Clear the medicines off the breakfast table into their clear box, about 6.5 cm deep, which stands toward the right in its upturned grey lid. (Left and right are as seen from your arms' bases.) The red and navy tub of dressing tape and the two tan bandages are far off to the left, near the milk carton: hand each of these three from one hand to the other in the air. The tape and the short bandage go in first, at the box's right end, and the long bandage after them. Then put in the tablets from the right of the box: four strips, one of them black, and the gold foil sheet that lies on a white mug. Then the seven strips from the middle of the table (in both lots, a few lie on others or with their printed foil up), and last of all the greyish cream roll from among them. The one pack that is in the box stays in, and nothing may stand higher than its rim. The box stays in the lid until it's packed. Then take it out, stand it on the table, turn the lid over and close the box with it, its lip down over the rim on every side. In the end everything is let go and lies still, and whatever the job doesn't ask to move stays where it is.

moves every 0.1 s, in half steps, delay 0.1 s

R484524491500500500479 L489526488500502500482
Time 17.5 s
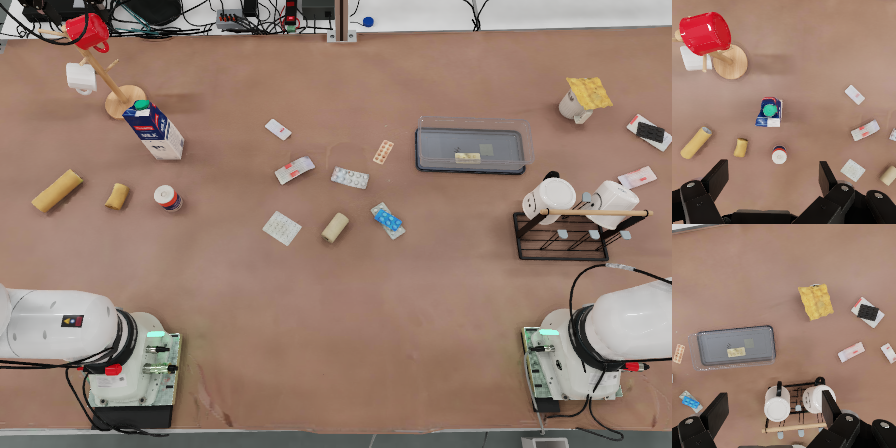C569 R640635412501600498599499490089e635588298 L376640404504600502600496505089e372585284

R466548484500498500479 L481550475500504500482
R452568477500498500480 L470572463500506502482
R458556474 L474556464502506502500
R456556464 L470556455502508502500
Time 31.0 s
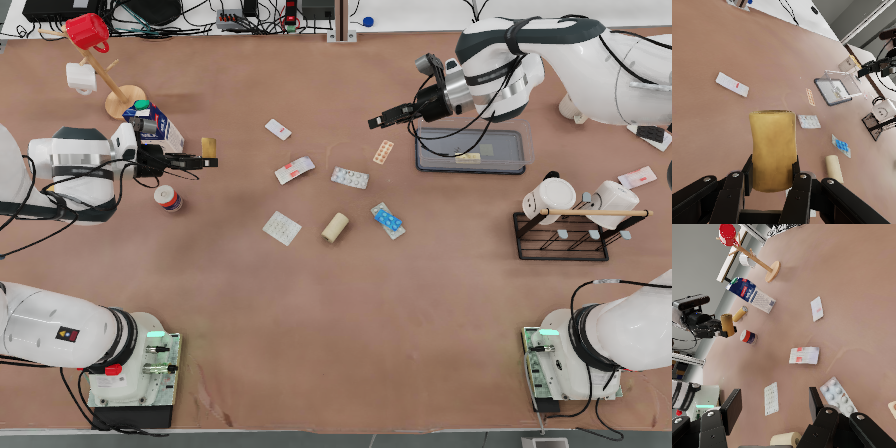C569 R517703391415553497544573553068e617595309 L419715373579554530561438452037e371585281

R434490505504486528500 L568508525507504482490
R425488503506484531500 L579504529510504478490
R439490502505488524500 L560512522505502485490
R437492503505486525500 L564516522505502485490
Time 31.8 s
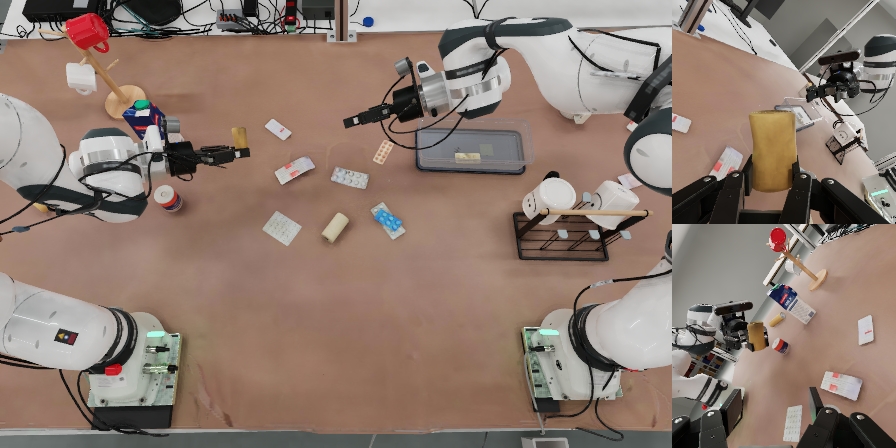C569 R500701391406532488518576562068e613605322 L440708377590529532543431442037e375587292

R433490503504486528500 L572514522506502480490
R425488501506484531500 L584508523507504476490
R439490502503488526500 L565518519505504485490
R435494501503488526500 L570520520505504485490
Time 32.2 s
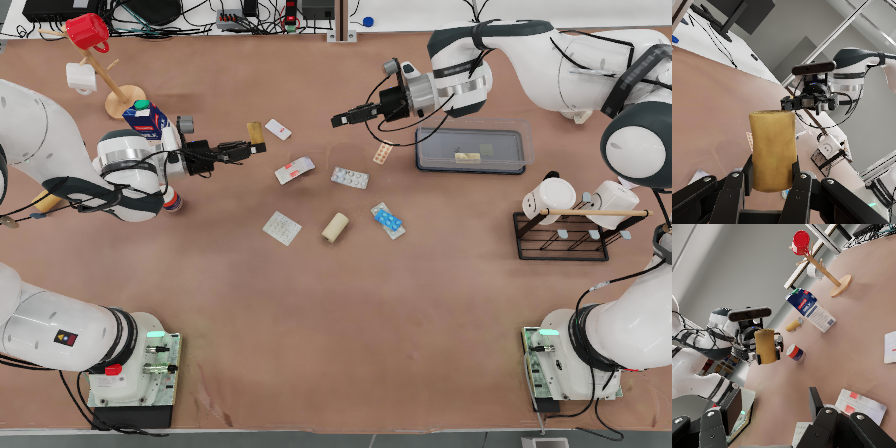C569 R490701391404520481503576565068e610612329 L453705379594515531532429437037e379590299

R431492502504486528500 L574516524506504480490
R420490500506484531500 L586510523507504476490
R436492499505486525500 L569520518505502483490
R427498493504488522500 L544530514500502492490
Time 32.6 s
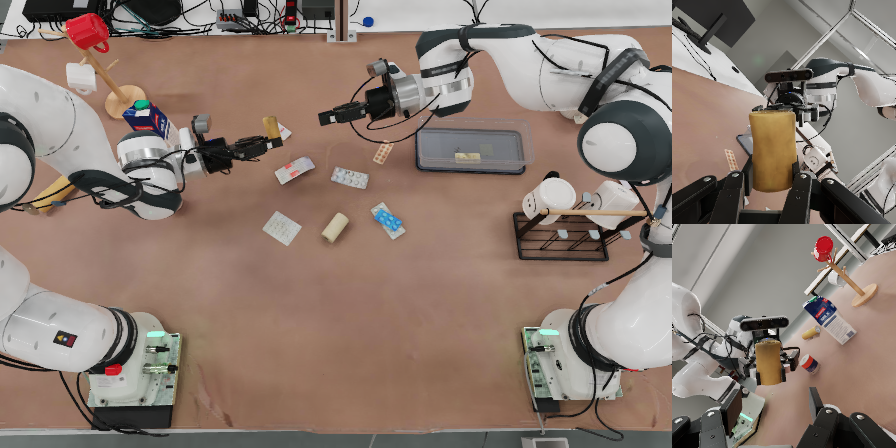C569 R483700392403511477492574567068e608620334 L462702381595503530524430433037e382594305

R421500484504488518500 L520534510
R427498480503490514500 L506530509
R428498476502492508500 L502524508
R438498474501494504500 L501524506
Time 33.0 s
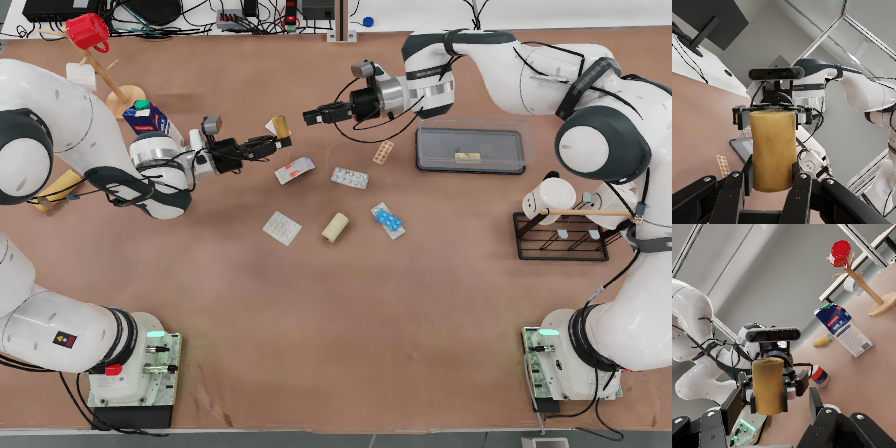C569 R473699392404501473482571568068e604629338 L467703382596498529520430431037e385597310

R444498475 L501524506
R457500480 L501520504
R462502483 L501514504
R466504484 L500506502
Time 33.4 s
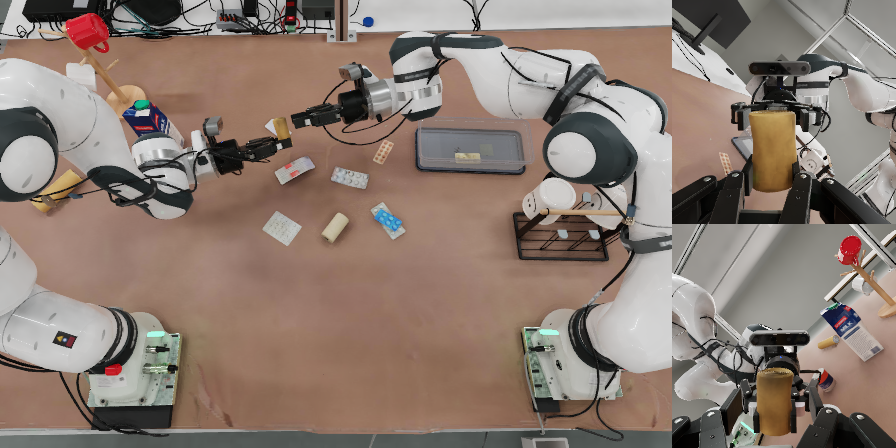C569 R467699390404500471480570568068e601632338 L467705382596499529520429432037e385598312

R466504484
R464504485
R464504483
R462504483
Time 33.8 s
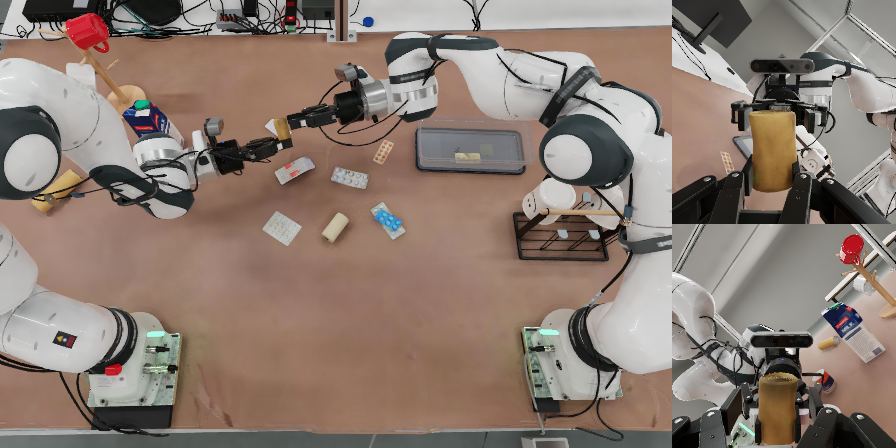C569 R464699389404500471479570569068e599633338 L467706383596499529520429432037e385598312

R466504484
R471504486
R477502488
R482502490
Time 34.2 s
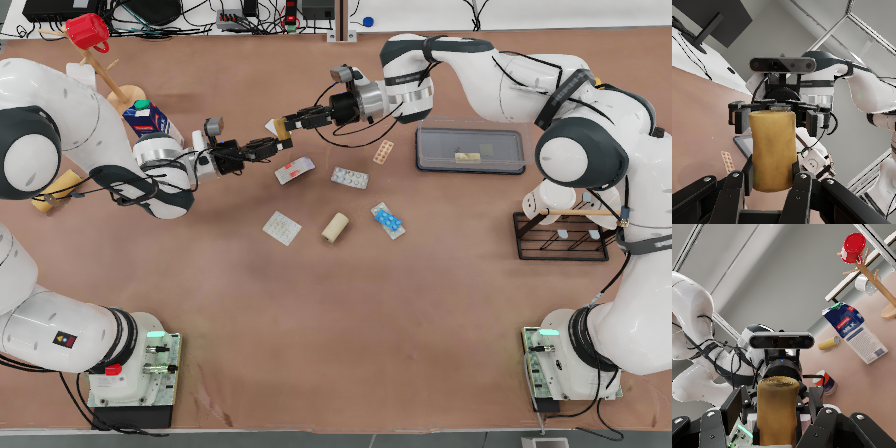C569 R462699389404500471479569569068e598634337 L467706383596499529520429433037e385598312

R483502489 L500496498
R483502489 L500496498
R485504489 L500496500
R488502492 L498496500
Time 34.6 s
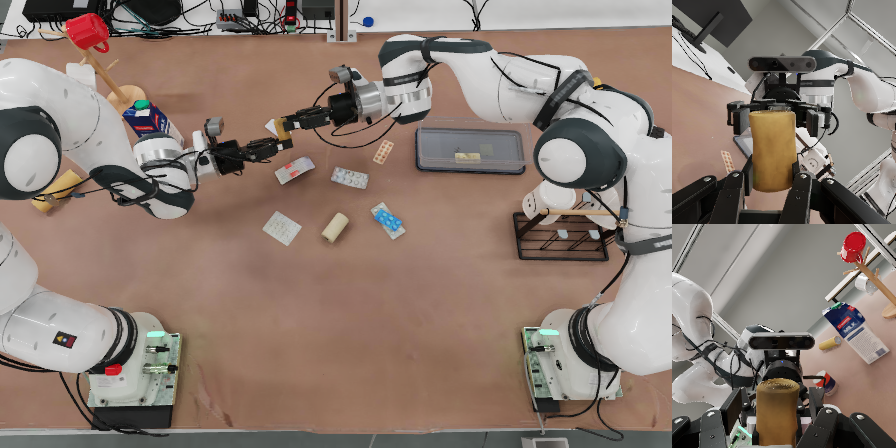C569 R461699388404500471479570568068e598634337 L467706382596500529520429433037e385598312

R493502497 L498496500
L498496500
R503500504 L498496498
R505500503
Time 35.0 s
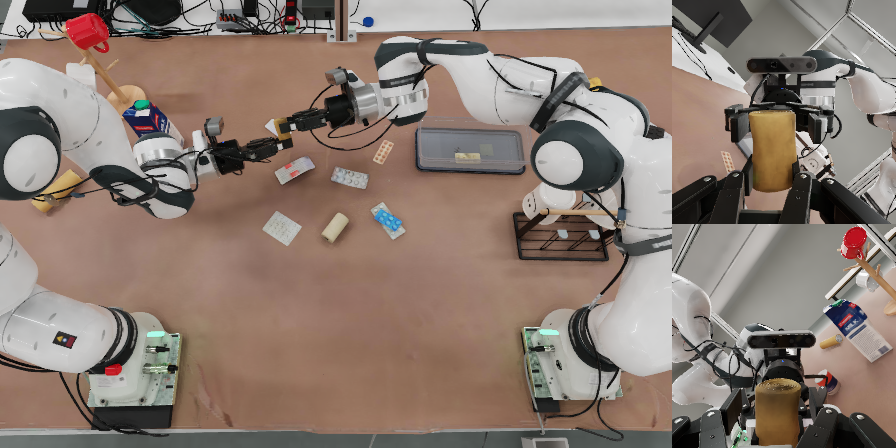C569 R459699387404500471480571567068e597635337 L467706383596500529521429432037e385598312

R504500501
R504500501
R504500501
hold
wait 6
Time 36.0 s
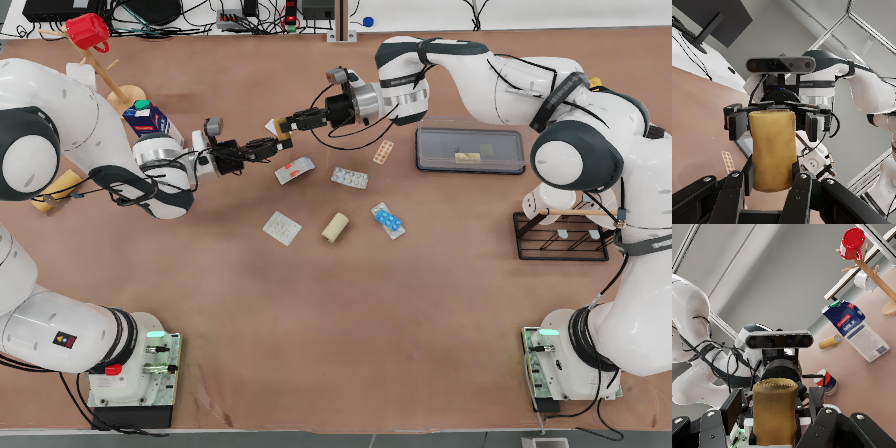C569 R459700388404501471480571568068e597635337 L467706382596500530521429432037e385598312

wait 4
R502498498500498502460
R502498498500498502460
R502500498500498502460
R502502500500500500460
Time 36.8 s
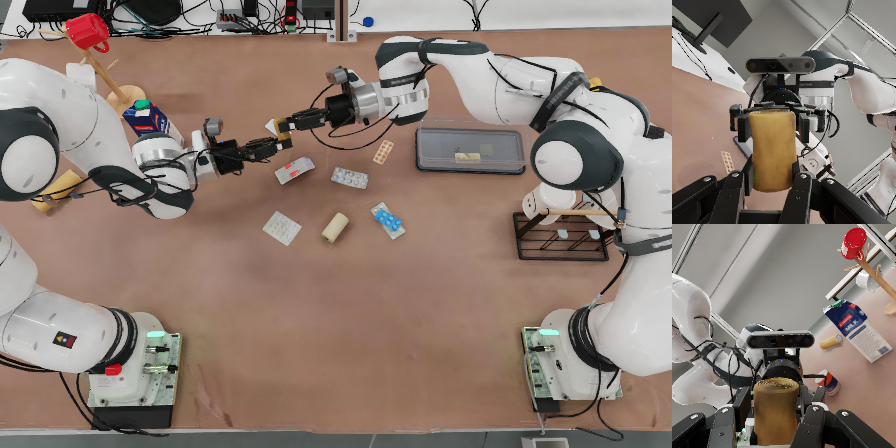C569 R459699387404500471479571567044e597635337 L467706382596500530521429432037e385598312

R500500498500500500464
R500500498500500500465
R500500498500500500465
hold
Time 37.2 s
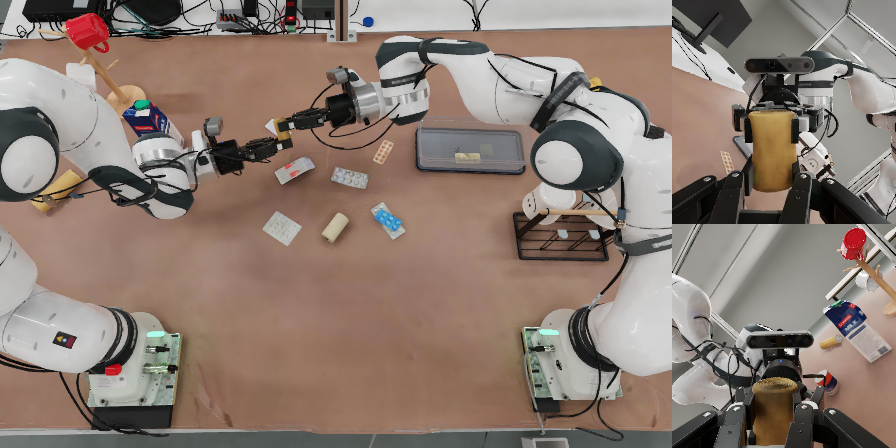C569 R460699388404500471479571567036e597635337 L467706382596500529521429432037e385598312

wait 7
L500502502500500500518
L500502502500500500518
L500502502500500500518
L500502502500500500513
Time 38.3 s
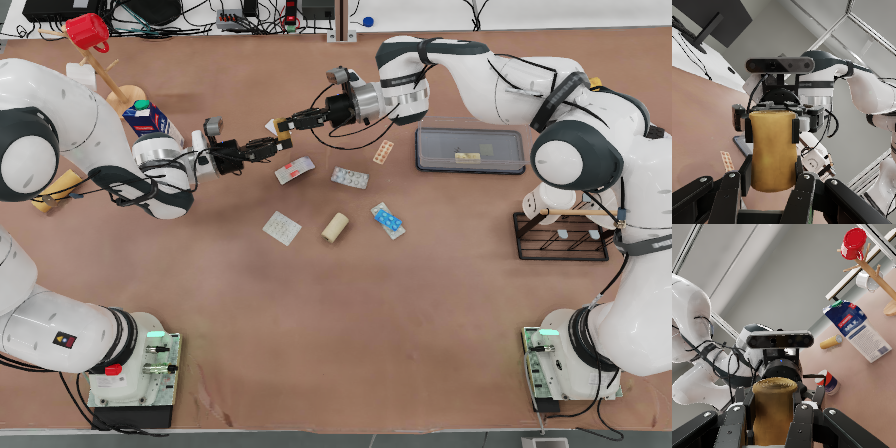C569 R460699387404500471479571567036e597635337 L467706382596500530521429433049e385598312

hold
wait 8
R530502508 L476500491
R558504515502498498490 L447500482
R586502521503498495490 L421500473
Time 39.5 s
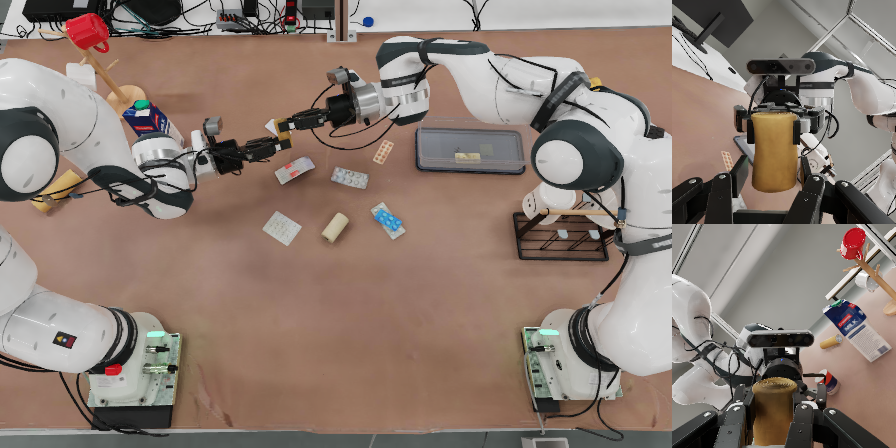C569 R461700388404500471480571567036e597635337 L466706382596500530521429433055e385598312

R576498513503496495490 L423496475
R584502503506492489490 L417494472501500506500
R589506494509486482490 L415492466498500513500
R596510489512484477490 L411490463497500517500
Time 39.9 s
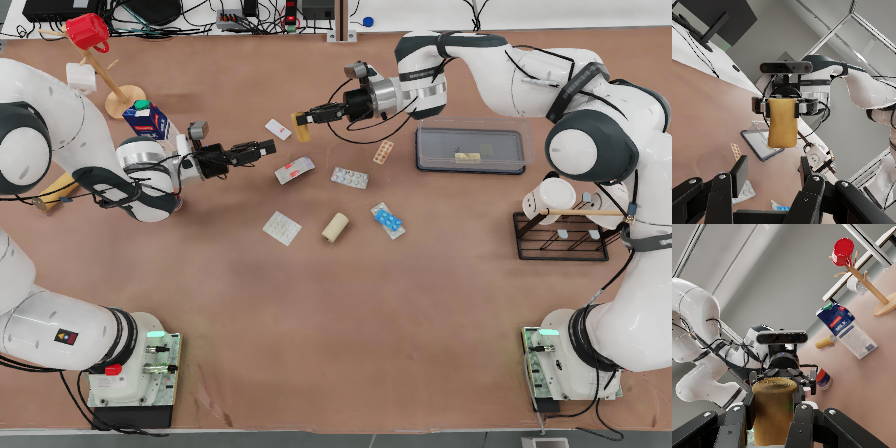C569 R472700393404501471481571567036e603632339 L456709380596502529522428434055e382597312

R577506488508486480490 L426488468497500515500
R580506490506486478490 L433490471494498520500
R585510489505486474490 L439494472491500524500
R596514489507484472490 L439500472490500529500
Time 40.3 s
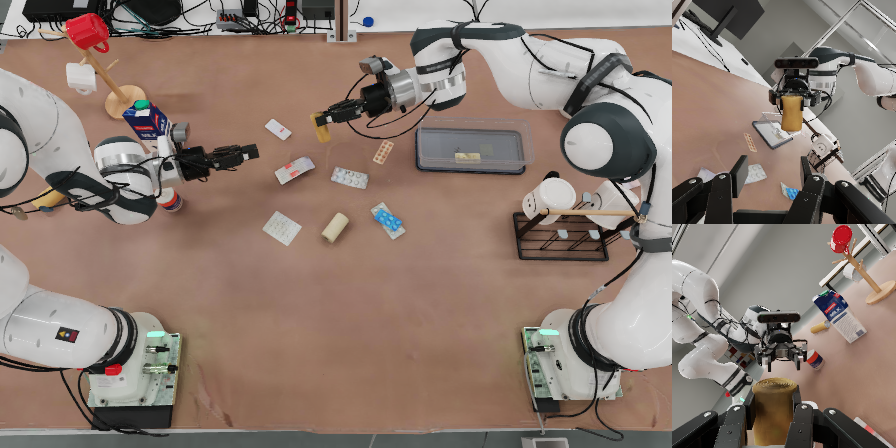C569 R483702393406510467483569570036e607626338 L446710378595511529528430434055e378594306

R580510490505488476490 L450494478492500522500
R584506491505488476490 L450492478492498522500
R588510490505486474490 L448498476491498524500
R598512492506484470490 L442502475488498529500
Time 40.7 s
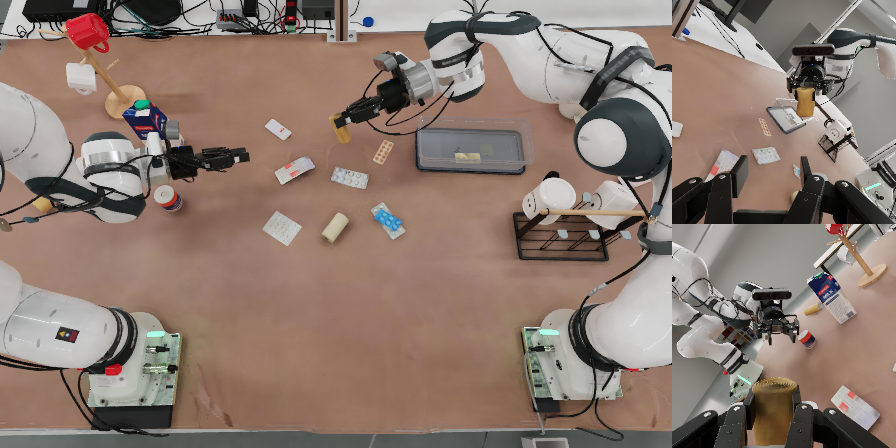C569 R495704393410521463486568572036e610622336 L440712376593524529537432437055e376590299

R578506494503488475490 L452496477490498522500
R581504496505488474490 L452494477492498522500
R587508494505486474490 L450498476490500522500
R597512494506486470490 L444504475489500527500
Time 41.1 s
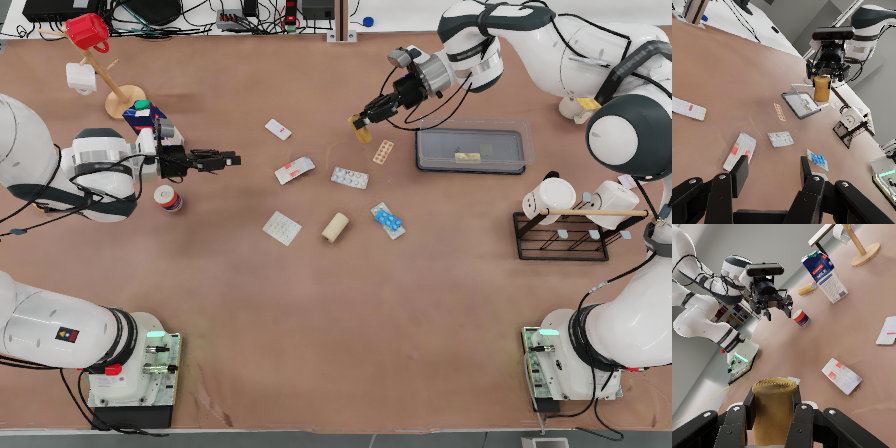C569 R506707394415532459489567574036e613618334 L433714374589537527546435439055e374587292

R579506496503490477490 L455498479492498520500
R583504495505490476490 L453496479492498522500
R589506494505488474490 L450500476491498524500
R599510496506486470490 L444502475490498529500
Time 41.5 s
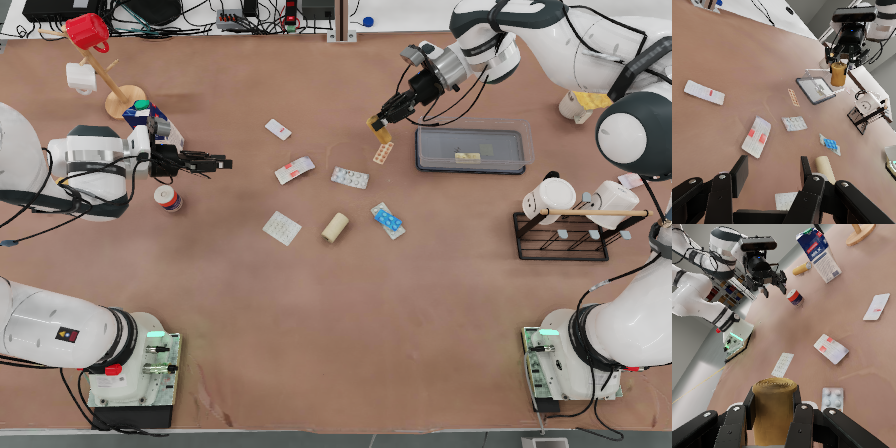C569 R518709394420541456492565576036e615615333 L427716373583549525554439442055e373586287

R579504496503490475490 L457498478492498522500
R581502498505490474490 L459498478492498522500
R587506498505488473490 L458502476491498524500
R600508498506486470490 L452506473490498529500
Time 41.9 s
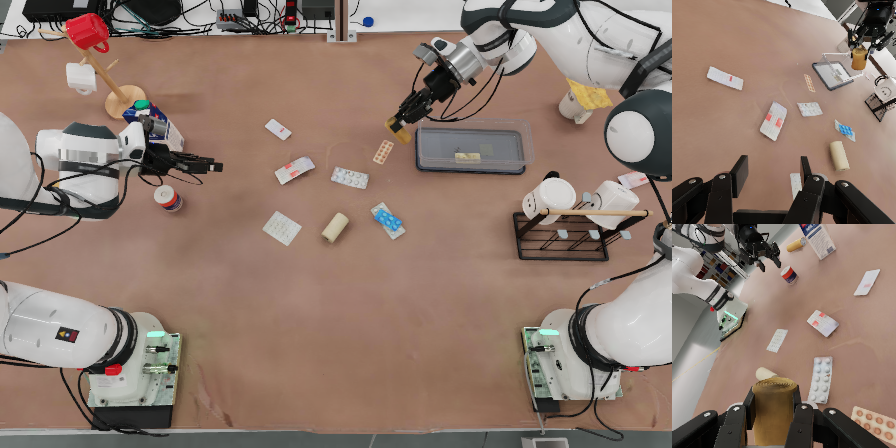C569 R530711394428551453494563577036e617613332 L420718371576560523561444444055e372585282

R580502500505490476490 L463500477492498522500
R582502502505490476490 L461498477492498522500
R588504500507490474490 L456502476493498526500
R600508500506488470490 L448504476492498528500
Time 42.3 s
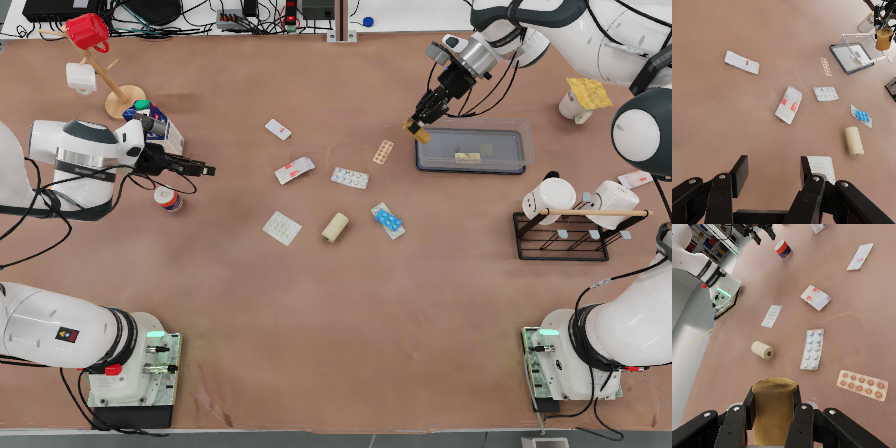C569 R542713395436560452496561579036e618611331 L414720370568570520568450447055e372584279

R580502500505492474490 L461500479494498522500
R582500500505492474490 L459500478492498522500
R588502500507490472490 L452502477493498526500
R600504500508488470490 L444506477492498530500
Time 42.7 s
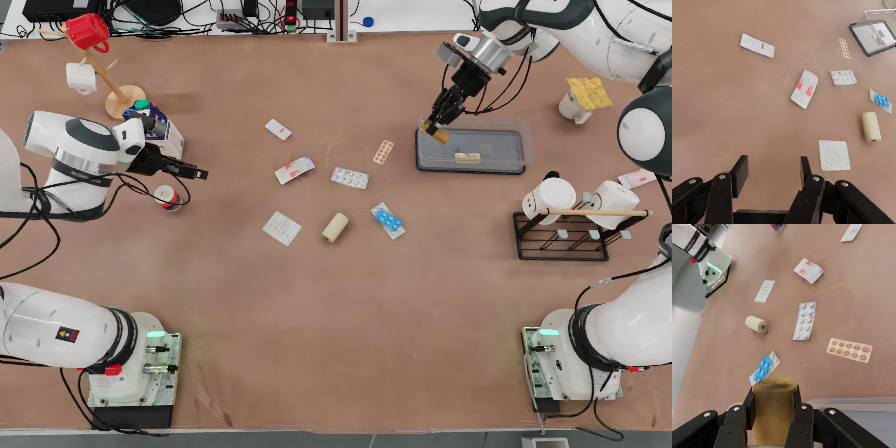C569 R553715396445567451498558581036e619610329 L408722368559579517574457448055e371584276

R580500502505492474490 L457500480494496522500
R582500502505492474490 L457500480494496522500
R590502502507490474490 L452504477493498524500
R601504504508488470490 L444506477492498530500
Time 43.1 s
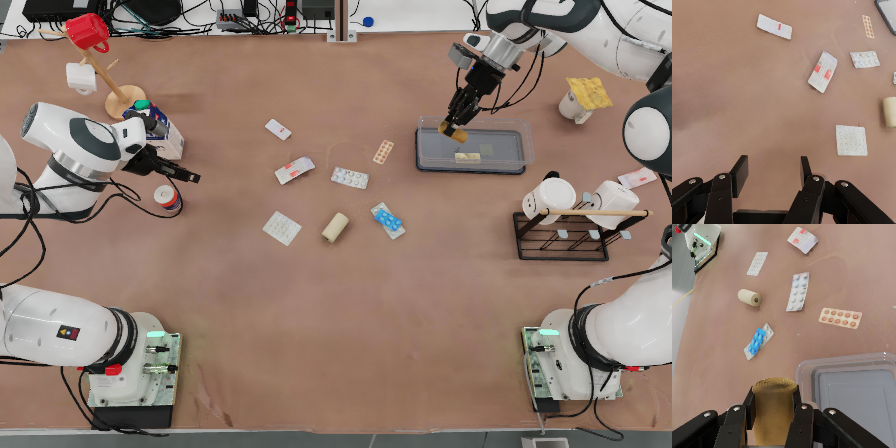C569 R565718396455574451500555583036e620608328 L402724367548587514579464450055e372584275

R580498502507492476490 L455502481495496524500
R582498504507490476490 L455502481495496524500
R588500502509488474490 L450504478493498526500
R599502504510488471490 L444508475492498530500
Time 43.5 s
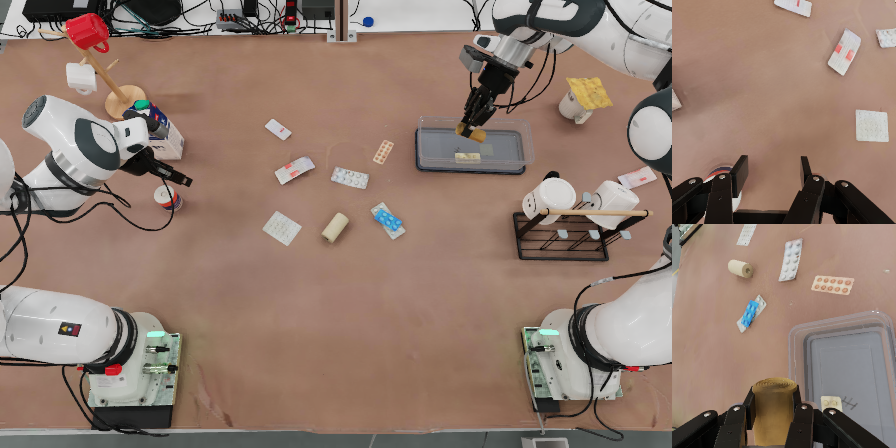C569 R577720397465580451502553585036e621607327 L396725365536593510583473451055e372584274

R606504507510486471490 L436510474491496535500
R606504509512486471490 L429512474492496538500
R588502511511488475490 L438508478492496532500
R586502511513488475490 L434510477493496534500
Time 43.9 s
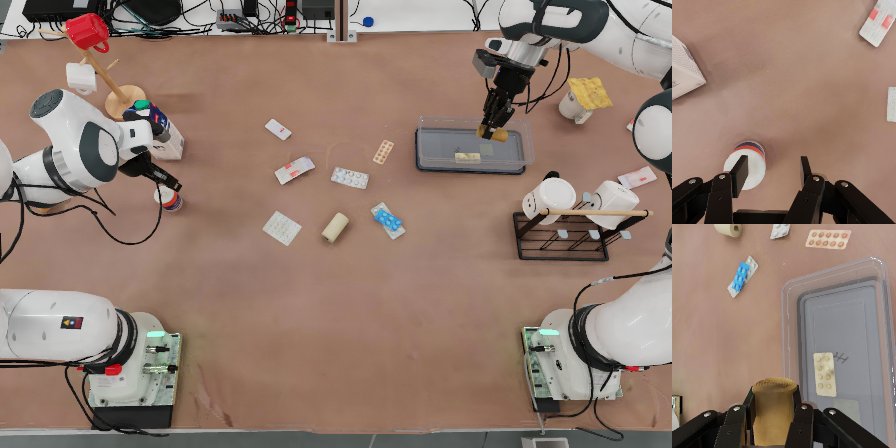C569 R591722397478585451503550586036e622606326 L387728363519598505586485452055e373584273

R590504512513486475490 L425514474490496539500
R586508513513486475490 L442510477492496530500
R578510511514486477490 L463506481493496518500
R559520510512490481490 L483504485496498509500
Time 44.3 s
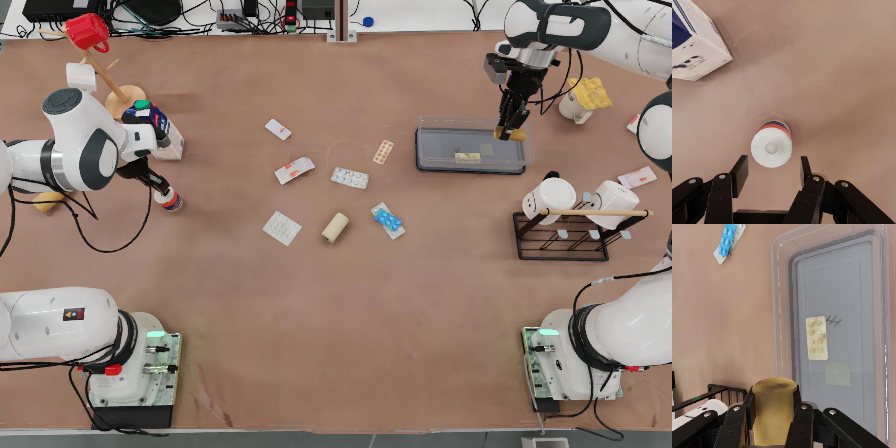C569 R603724397489588453504547588036e623605325 L379729361503600502588498453055e375584273

R547528511511490485490 L487502486497498505500
R533540510508492488490 L489502486
R522550510506494491490 L489502486
R517556513507494493490 L491500487
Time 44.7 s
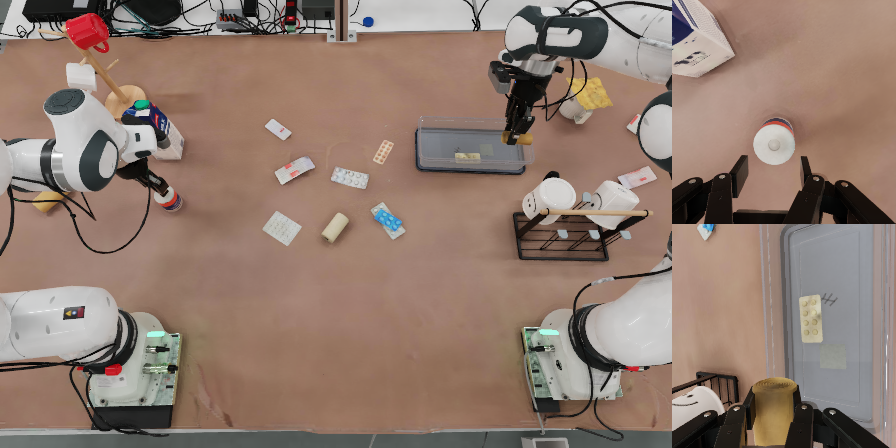C569 R609729397494589455504545589036e623605326 L378730360501600501588499453055e375584273

R514562518505494493490 L494498493
R512564520505494493490 L497496496
R508560521505494493490 L498496498
R506544521505494495490 L500496500
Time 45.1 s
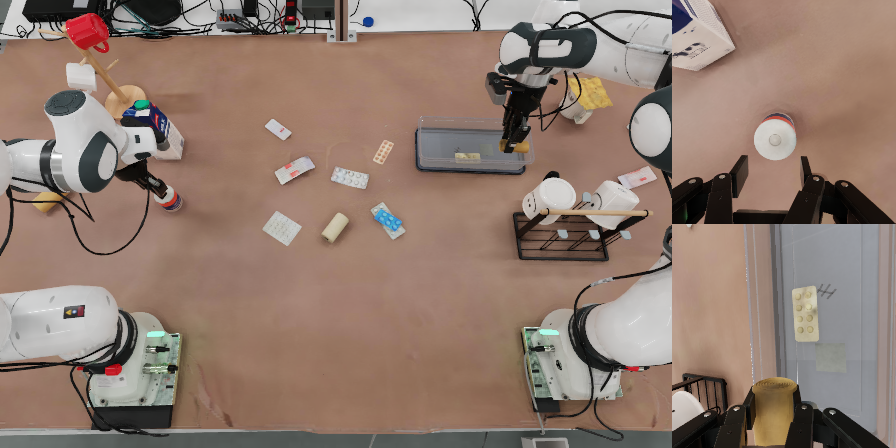C569 R610737396495589456504545589036e623607328 L377730359501600500589500453055e375584274

R506536519505494495490 L500496500
R506528519505496495490 L500496500
R506524519505496497490 L500496500
R506520519505496497490
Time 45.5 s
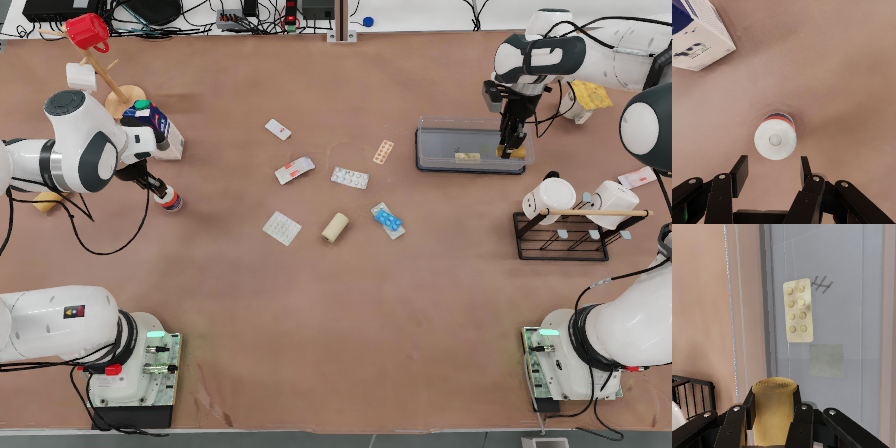C569 R610744396496589455504545589036e622610331 L377730359500600500589500454055e375584273

R506518517505496497490
R507518515505496497490
R507518513505496497490
R509518513505496497490
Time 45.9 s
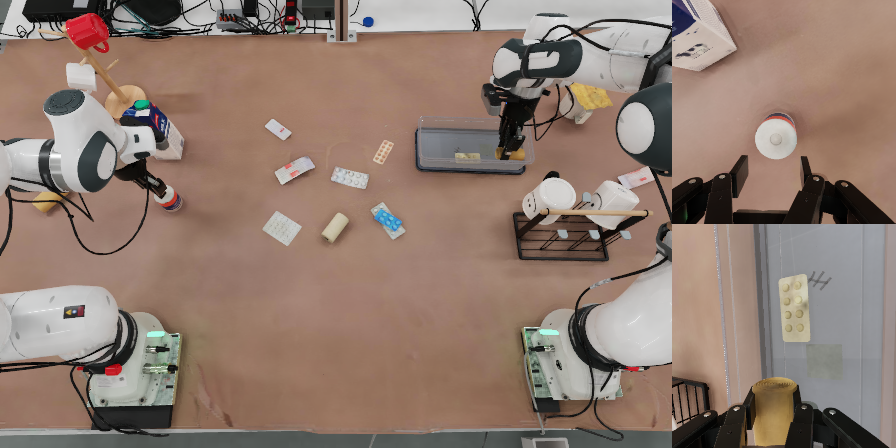C569 R611747396496590456504544589036e621611331 L377730359500600500589500454055e375584273

R509516513505496497490
R507510515505496497490
R506506517504496497490
R504502518504496497490
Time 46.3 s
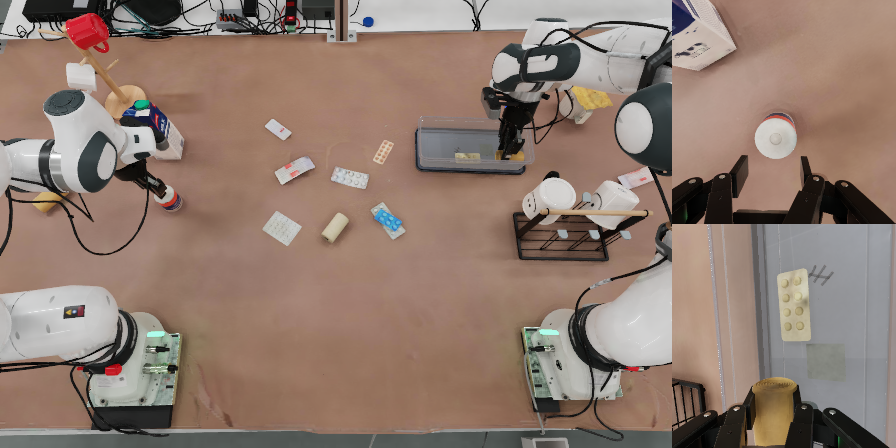C569 R611749395497590456504544590036e621612332 L377730359500600500589500454055e375584273

R504502520504496497490
R504502520505496497490
R504502520505496497490
R504502518
R505500513
R504500511
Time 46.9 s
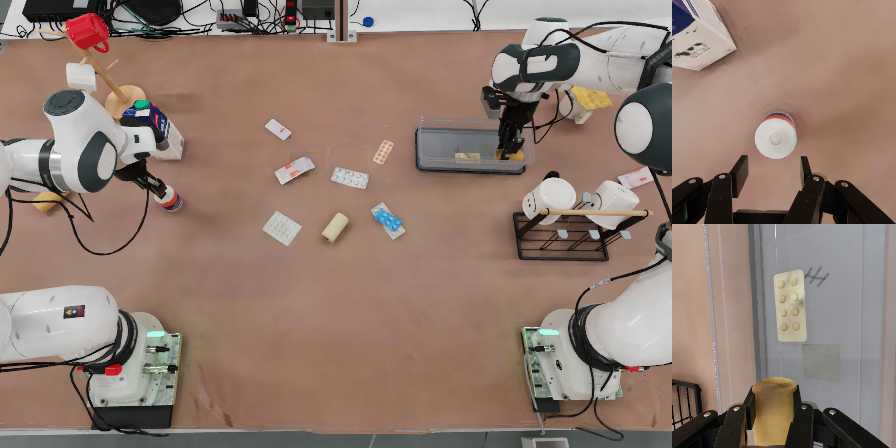C569 R611749396497590457504543590036e621612332 L377730359500600500589500454055e375584273

R504500509
R506500507
R505500503
hold
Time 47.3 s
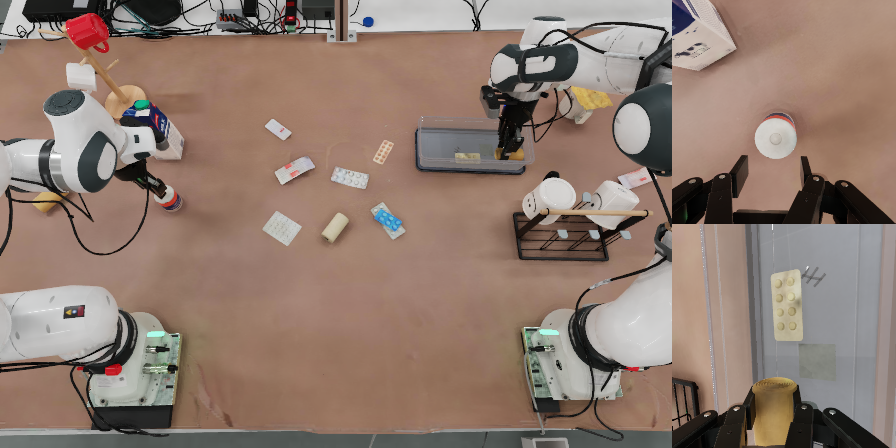C569 R612749397498591458503542591036e621612332 L377730359500600500589500454055e375584273

hold
hold
hold
hold
R500498498498502500514 L504526509500500500530
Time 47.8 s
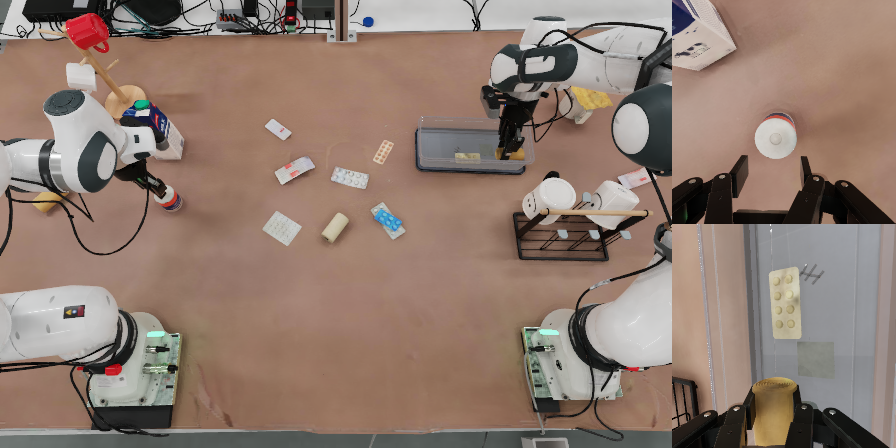C569 R612749397499591458503542591036e621612332 L377730359500600500589500454055e375584273

R500498498498502500512 L506552517500500500530
R500498498498502500512 L508574521500500500530
R500500498498502500507 L508592521498500498517
L507596515
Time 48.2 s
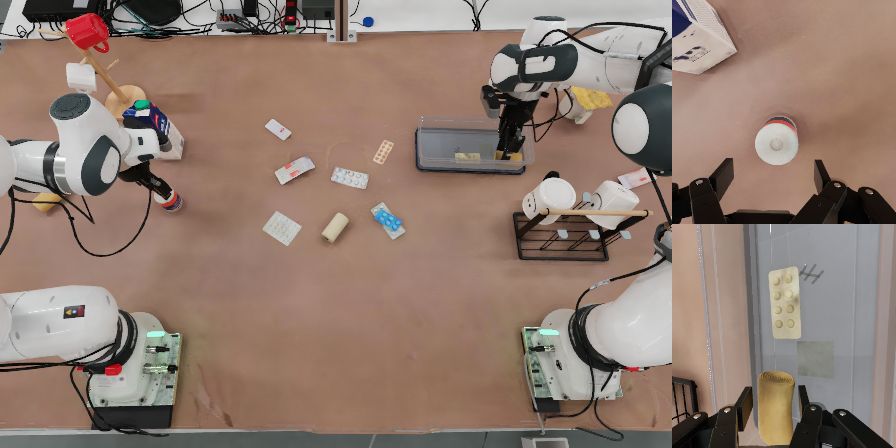C569 R612749397499591458503542591048e621612332 L377733360499600502588502453083e375584277

L505592513495498497500
R493474504 L501568516495498497500
R489452508 L500546518
R486438513 L496528519
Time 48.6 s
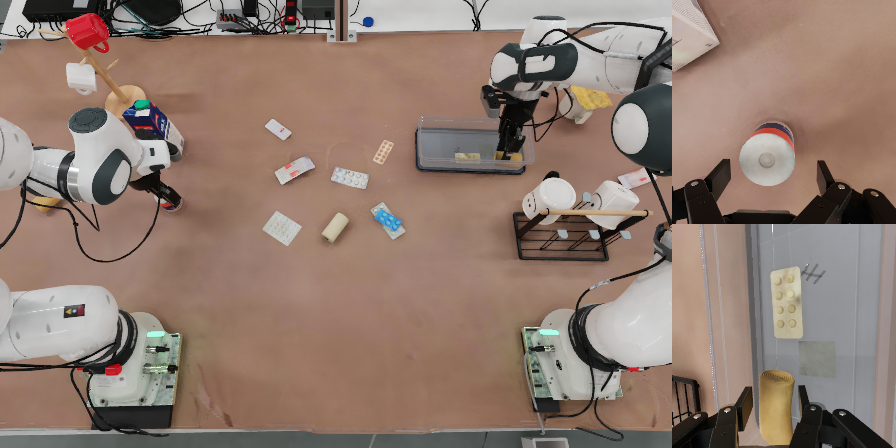C569 R612749397499590457503543590048e621612332 L378743360499600501588502452085e373586288

R489446508 L496518519
R494448501 L493516516
R497452495 L495516513
R500456492 L494516511
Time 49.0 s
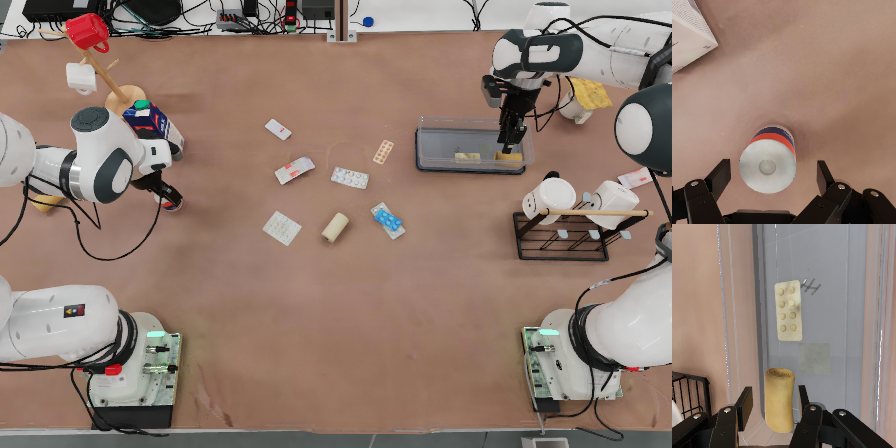C569 R611743400498590457503543590048e621611331 L378744361499600501588501452085e372587290

R500458492 L498516509
R502462491 L499512506
R503464493 L500506502
R503466493
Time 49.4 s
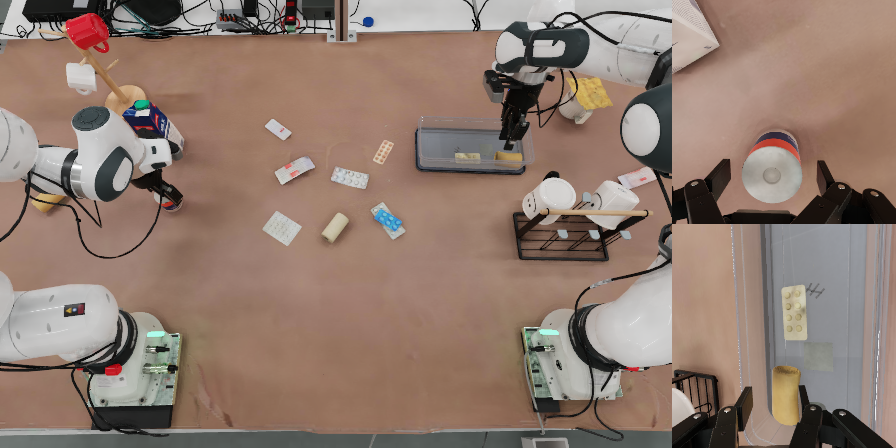C569 R610738399498590457503543590048e621609329 L378746362500600500588500453085e371588294

R503468493 L500496498
R503470493 L500494498
R505476493 L500494498
R505480493 L500494498
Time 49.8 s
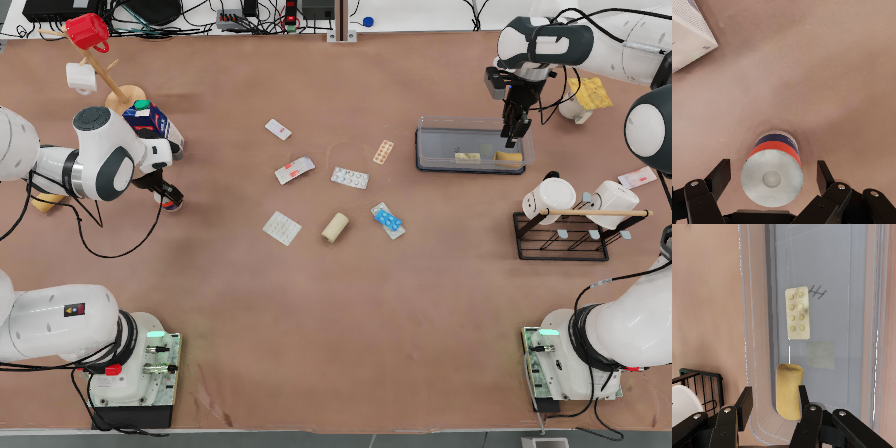C569 R610735399498590457503543590048e622608328 L378747362500600499588499453085e371588295

R505484493 L500494498
R502486491 L500494498
R502488491 L500494498
R500492492 L500494498
